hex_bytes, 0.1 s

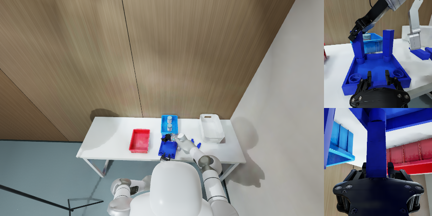R 3 1156 714, -63 64 44, -57 0 -82, 33. L 32 1231 576, 30 3 95, 95 -1 -30, 35. Camera 1269, -1 72 69, 100 1 0

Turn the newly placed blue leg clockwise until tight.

8218048058627FE852FFF8008047FA800800800852
